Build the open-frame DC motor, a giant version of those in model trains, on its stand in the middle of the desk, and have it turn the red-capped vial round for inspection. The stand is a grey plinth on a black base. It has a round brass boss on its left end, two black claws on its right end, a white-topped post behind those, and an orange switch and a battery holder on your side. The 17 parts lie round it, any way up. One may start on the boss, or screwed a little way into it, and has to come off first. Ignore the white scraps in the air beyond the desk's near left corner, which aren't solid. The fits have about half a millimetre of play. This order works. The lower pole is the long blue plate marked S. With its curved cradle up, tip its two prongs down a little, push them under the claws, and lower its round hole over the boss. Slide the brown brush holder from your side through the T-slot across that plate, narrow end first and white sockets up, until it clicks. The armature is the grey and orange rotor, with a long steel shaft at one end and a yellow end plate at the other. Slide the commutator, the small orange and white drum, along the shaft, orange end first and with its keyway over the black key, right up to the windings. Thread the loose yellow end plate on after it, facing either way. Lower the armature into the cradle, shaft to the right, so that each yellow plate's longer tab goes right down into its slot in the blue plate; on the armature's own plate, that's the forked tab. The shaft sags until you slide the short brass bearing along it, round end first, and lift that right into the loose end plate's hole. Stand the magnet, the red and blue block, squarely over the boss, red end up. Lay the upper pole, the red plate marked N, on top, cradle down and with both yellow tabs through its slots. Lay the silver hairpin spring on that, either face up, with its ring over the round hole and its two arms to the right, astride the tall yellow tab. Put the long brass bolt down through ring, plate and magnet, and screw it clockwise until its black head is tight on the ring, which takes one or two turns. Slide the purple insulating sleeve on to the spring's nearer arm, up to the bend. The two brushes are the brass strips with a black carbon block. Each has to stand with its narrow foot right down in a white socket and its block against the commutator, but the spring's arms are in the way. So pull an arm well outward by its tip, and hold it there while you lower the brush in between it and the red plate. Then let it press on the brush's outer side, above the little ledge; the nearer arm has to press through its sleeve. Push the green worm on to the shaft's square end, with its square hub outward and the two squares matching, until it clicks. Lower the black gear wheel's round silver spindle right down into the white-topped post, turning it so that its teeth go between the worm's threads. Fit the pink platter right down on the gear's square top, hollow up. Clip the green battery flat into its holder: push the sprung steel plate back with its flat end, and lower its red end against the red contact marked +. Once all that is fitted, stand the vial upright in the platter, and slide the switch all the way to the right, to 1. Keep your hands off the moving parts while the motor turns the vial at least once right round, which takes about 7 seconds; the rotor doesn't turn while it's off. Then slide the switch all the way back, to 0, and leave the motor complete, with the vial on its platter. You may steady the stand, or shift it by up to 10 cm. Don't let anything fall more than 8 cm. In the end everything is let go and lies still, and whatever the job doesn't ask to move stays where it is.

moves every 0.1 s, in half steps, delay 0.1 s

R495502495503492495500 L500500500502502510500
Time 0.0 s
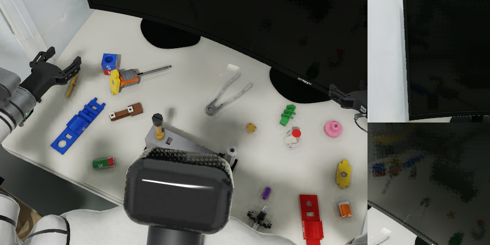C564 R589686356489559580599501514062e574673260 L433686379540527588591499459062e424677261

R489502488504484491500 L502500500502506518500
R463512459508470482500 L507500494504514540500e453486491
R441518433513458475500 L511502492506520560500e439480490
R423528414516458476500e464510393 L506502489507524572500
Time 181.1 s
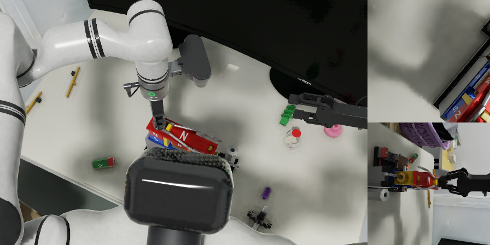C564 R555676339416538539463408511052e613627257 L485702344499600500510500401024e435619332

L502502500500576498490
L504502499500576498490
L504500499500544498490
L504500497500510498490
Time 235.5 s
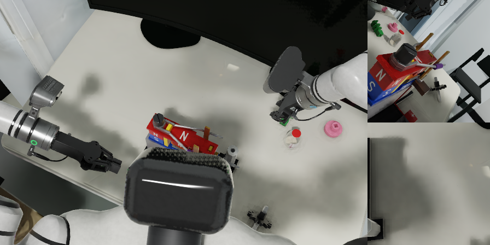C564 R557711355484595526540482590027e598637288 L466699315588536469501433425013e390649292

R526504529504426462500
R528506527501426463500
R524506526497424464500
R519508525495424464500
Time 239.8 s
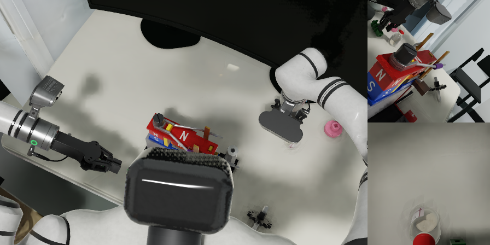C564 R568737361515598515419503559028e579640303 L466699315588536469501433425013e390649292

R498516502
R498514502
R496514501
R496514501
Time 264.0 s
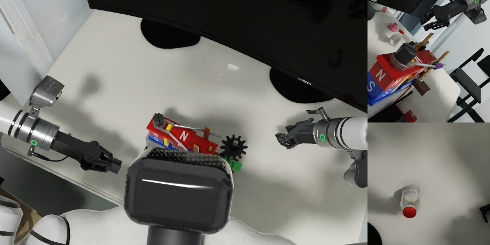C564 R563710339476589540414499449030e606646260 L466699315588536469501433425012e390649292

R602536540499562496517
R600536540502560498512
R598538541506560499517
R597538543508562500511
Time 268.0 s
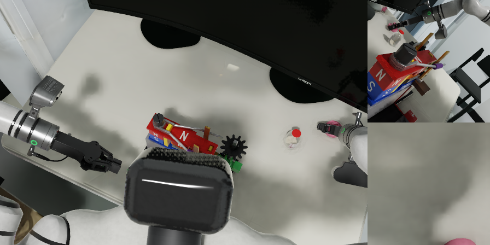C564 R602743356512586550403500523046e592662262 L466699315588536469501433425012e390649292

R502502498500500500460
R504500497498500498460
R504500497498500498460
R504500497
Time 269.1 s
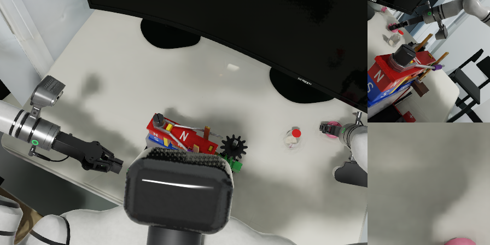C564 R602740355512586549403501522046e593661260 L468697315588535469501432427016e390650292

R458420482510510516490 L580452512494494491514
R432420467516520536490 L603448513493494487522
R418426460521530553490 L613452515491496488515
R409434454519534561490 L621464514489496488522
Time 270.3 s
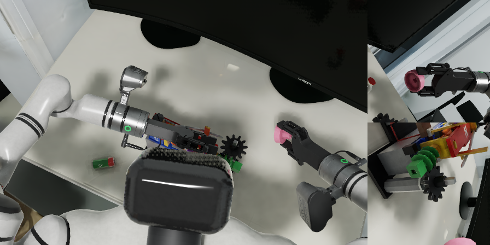C564 R550698333455552573487416552046e575666222 L516685321595514473495421439058e410663299

R422440467492512571490
R428446470490508571490
R431450471486506572490
R446456478485502566490
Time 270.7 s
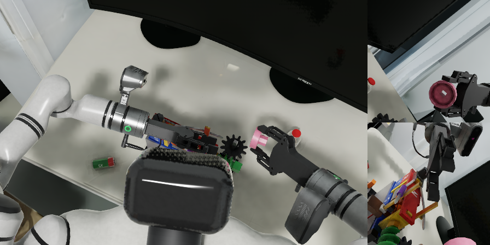C564 R535688326438531572532426559046e567666217 L516685321595514473495421439058e410663299

R458462482486500562490e497498495
R476476491489500543490e510496498
R493490497491498526490
R500496502498498511490
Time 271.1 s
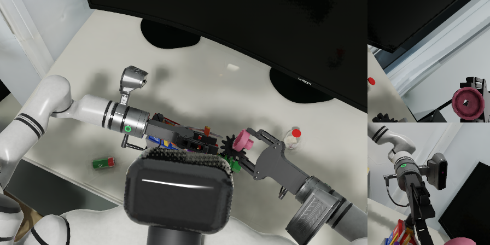C564 R529683323430515570553446565046e566666216 L516686321595514473495421439058e410663299

R498494502
R500496502
R500496502
R500496502
R500496502
R500496502
hold
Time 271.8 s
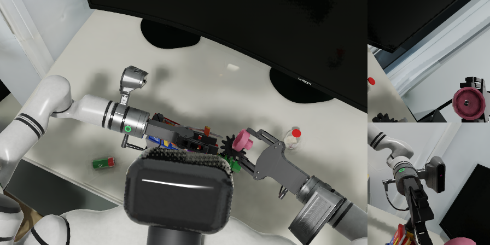C564 R529683323429514569553446565046e566666217 L516686321595514473495421439058e410663299

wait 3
L518492508
L538484515
L529486510
L526490507
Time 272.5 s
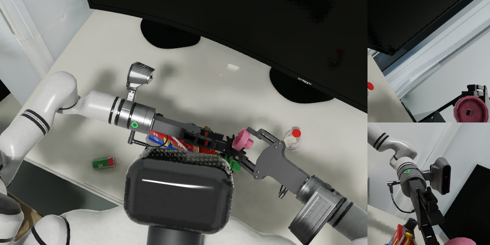C564 R529683323429514569553446565046e566666217 L521683322595514473495421439058e412663302

L528492508
L528490506
L521496502
L520500498
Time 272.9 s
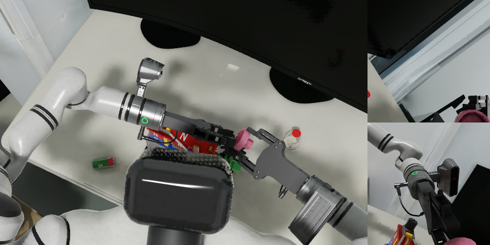C564 R529683323429514569553446565046e566666217 L526682324595514473495421439058e415663304

L518500496
L512498498
L512500498
L514500497
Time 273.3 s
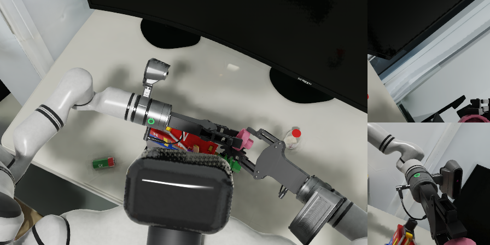C564 R529683323429514569553446565046e566666217 L528682323595514473495421439058e417663304

L515500495
L513500495
L508500498
hold
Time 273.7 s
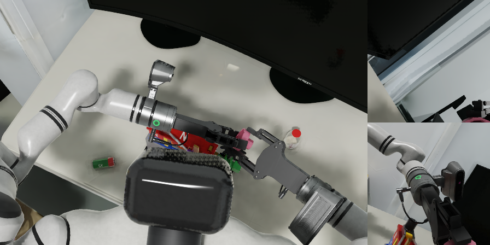C564 R529683323429514569553446565046e566666217 L531683322595514473495421439058e418664304

hold
hold
hold
L500500500502500500460
L500500500502500500460
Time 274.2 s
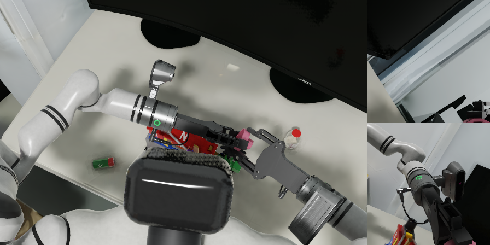C564 R529683323430514570553446565046e566666217 L531683322595514473495421439046e418664304

L500500500500500500460
L500500500500500500460
L500500500500500500460
hold
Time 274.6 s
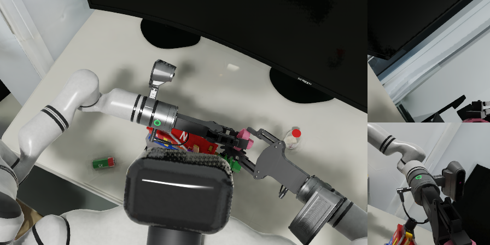C564 R529683323430514570553446565046e566666217 L531683322595514473495421439046e418664304

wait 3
R500500500500500500514
R500500500500500500508
R500500500500500500507
hold
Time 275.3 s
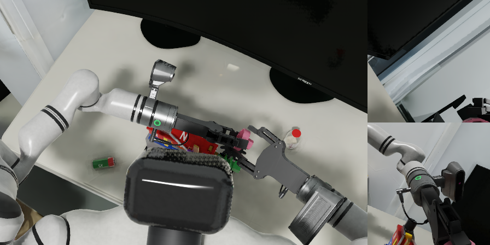C564 R529682323430514570553446565053e566666217 L531683322595514473495421439046e418664304

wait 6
R510498490
R521496481
R547494460501502496500
R565490441504504491500
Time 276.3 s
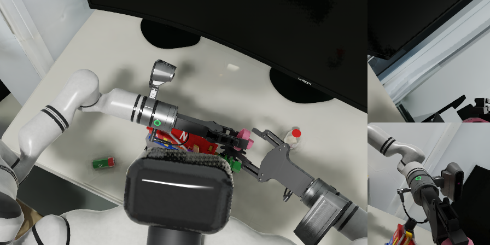C564 R533681319430514570553445564053e566663213 L531683322595514473495421439046e418663304

R582488432514510470500 L500502500505500505490
R588486433523514452500 L500502502512500508490
R587486435523514444500 L499508504524504519490
R583486440521512443500 L497512507532506528490
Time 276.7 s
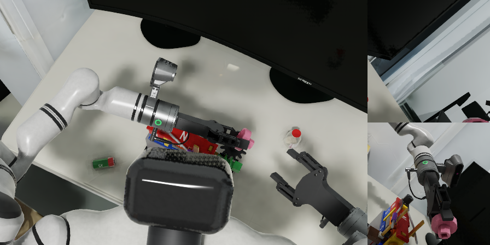C564 R551678306442523578537422550053e562656204 L531683322594523474499425433046e416660307

R576486443518510439500 L497510513541508532490
R571486448518510437500e451482480 L495516517545510538490
R560488457514508442500e451492490 L496512519547514537490
R550492465511506447500 L496510521545518538490
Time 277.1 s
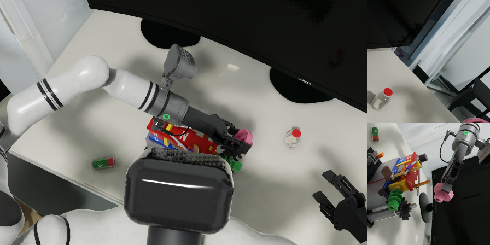C564 R566675296460534585500407537053e554651199 L531686324582552478510448415046e417646318

R530496477506504462500 L496510521543520538490
R514498489504504479500 L498508519541522539490
R505500495502502489500 L497510517539524539490
L498510519537526539490e592430530
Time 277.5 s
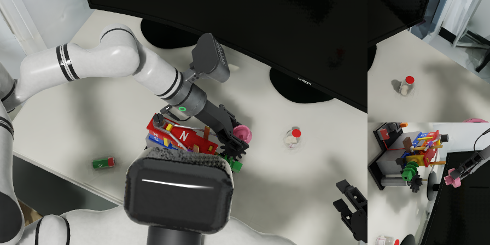C564 R570675293469538587482408534053e549650198 L530688327561577485507476403046e429630329

L500514518533528540490e601440516
L503518514529528541490
L502530510524528538490
Re503490493 L502538508519526535490
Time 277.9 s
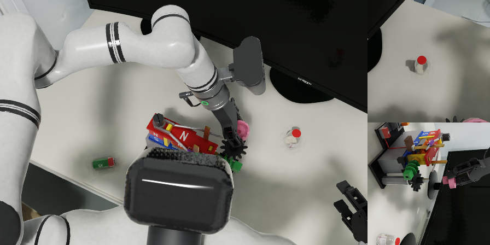C564 R570675293469538587482408534053e549650198 L530693332535594493491496400046e447619331

Re503488493 L500540502510514520490
L503536495504506507490
L498522502
L500508502
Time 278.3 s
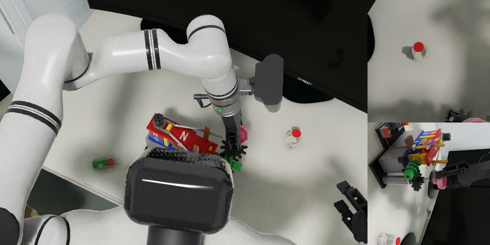C564 R570675293469538587482408534053e549649197 L530699332525597496485499401046e457618329

hold
hold
hold
hold
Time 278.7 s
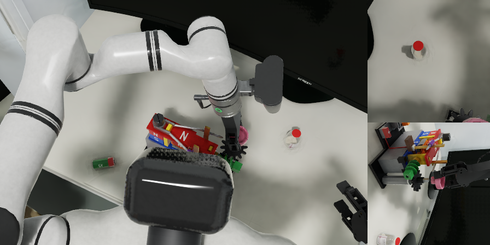C564 R570675293469538587482408534053e549649197 L530699332525597496485500401046e457619329

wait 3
L498506500
L498512500500502498490
L498514498
L498514498
L500514498
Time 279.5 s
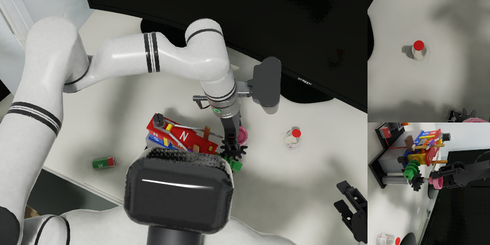C564 R570675293469538587482408534053e549649197 L530701332526596496484500401046e456620329

L500512498
L500506498
hold
hold
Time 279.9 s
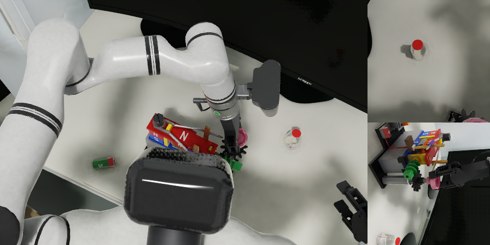C564 R570675293469538587482408534053e549649197 L530703332526596496484500401046e456621329

hold
L498506500
L498512500
L498510500
L500510500
L500514500
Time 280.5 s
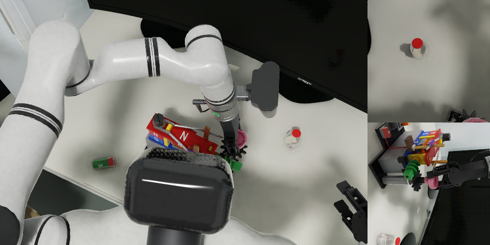C564 R570675293469538587482408534053e549649197 L530705332526596496484500401046e456622329

L500510498
hold
hold
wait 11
L498502500500500500514
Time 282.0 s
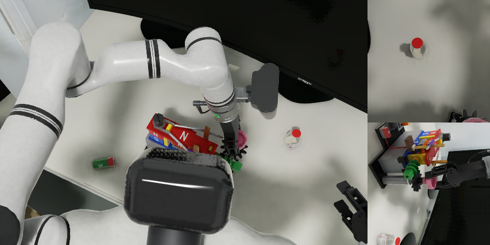C564 R570675293469538587482408534053e549649197 L530706332526596495484500401046e456622329

L498502500500500500507
L498502500500498500506
hold
hold
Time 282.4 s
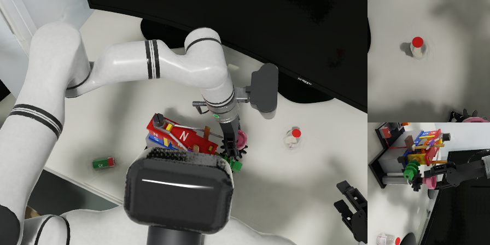C564 R570675293469538587482408534053e549649197 L530706332526596496485500401053e456622329

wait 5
R493508504500492500500 L496486501
R485516507498486500500 L492472502
R461546520498474500500 L472442504
R441572533498464498500 L454420503
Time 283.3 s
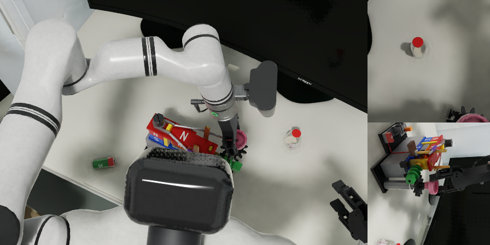C564 R566679295461539583479408533053e554652200 L527700331526596495485499401053e451619330

R429586541500462500500 L416434507500494500500
R425590542500462500500 L385460508500488502500
R427584540500462502500 L369488509500486502500
R434574538502462502500 L371500508500486500500
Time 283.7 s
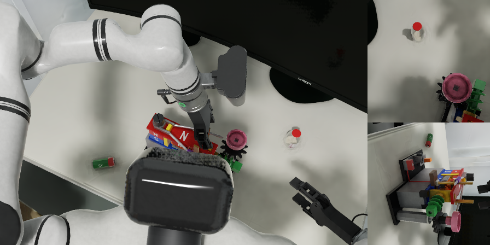C564 R552698302439539569470408526053e563660209 L507691331526596496489499401053e433615331

R455548528502472502500 L371518506500484502494e374522473
R475524515502480502500 L375526506500484502494e379526460
R489510506502490500500 L374540502500486502492
R496504503 L376544503500486500495
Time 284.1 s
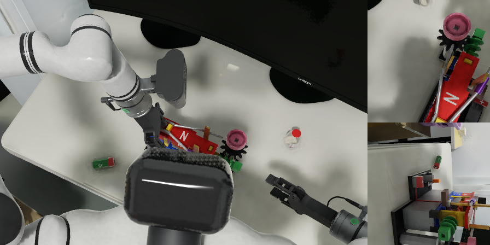C564 R545705306430538560468408520053e569665217 L482696331526597499498499400047e409618324

L380552502500484500494
L384560502500484502500
L390568500498486502494
L391572498498486500500
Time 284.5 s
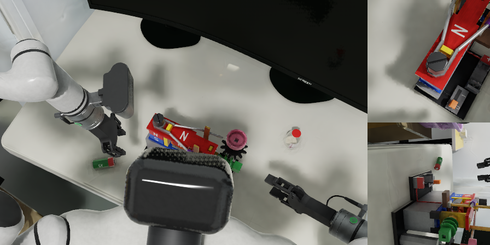C564 R545705306430538560467408520053e569665217 L459708331526597501507499400040e391622309

L398580499500486500495e448536417
L401586496498486500500e462542424
L422588496498490500500
L436588495498492500500
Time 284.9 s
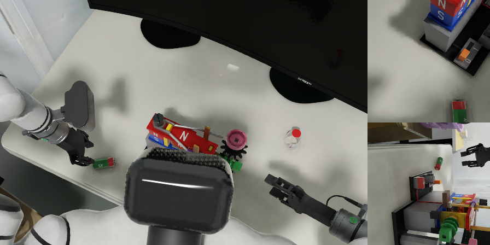C564 R545705306430538560467408520053e569665217 L439725332525597503514500401036e382628295

L466564495
L487544497
L500520502
Re507494494 L500506500
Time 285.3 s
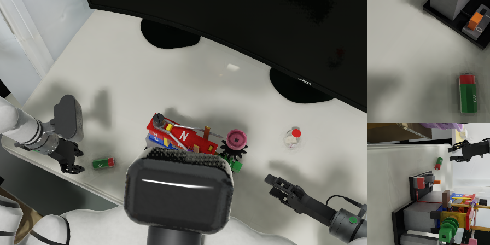C564 R545705306430538560467408520053e570665217 L434735331525597503516499401036e382633291

Re507494494
R504498497
hold
hold
